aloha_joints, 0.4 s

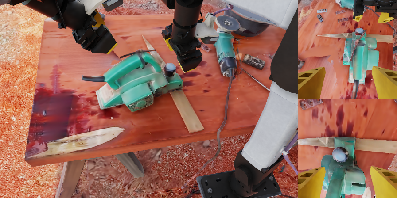R joints 21 104 93 -76 10 98, 339 -211 150, 11 -14 -98, -97 -22 -8, 72. L joints -34 104 95 -42 26 32, 360 -12 225, 24 -68 -69, -96 -28 -5, 73. Camera -81 2 556, 56 -19 -80, -19 -98 10
[-0.586, 1.820, 1.665, -0.726, 0.450, 0.557, 0.79, 0.365, 1.823, 1.629, -1.318, 0.177, 1.718, 0.77]

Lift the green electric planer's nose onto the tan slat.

[-0.593, 1.820, 1.646, -0.912, 0.493, 0.622, 0.80, 0.386, 1.806, 1.635, -1.254, 0.180, 1.618, 0.77]
